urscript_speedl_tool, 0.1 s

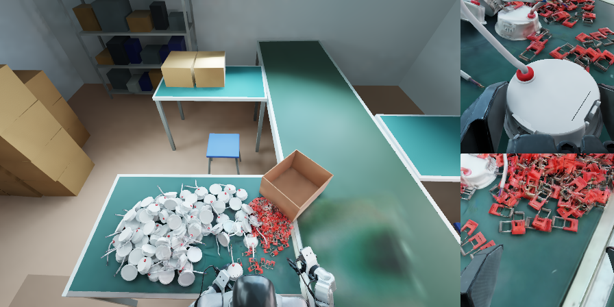R 278 990 242, -39 64 67, 89 6 46, 76. L 6 1043 191, 68 33 65, 70 -4 -72, 64. Camera 1085, -1 76 65, 100 1 0

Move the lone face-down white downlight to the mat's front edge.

speedl(in_tool([0.005, -0.016, 0.043, 0.04, 0.00, -0.09]), a=5) # right
rq_move(16) # right
speedl(in_tool([-0.028, 0.041, -0.013, -0.27, -0.05, 0.16]), a=5) # left
rq_move(94) # left
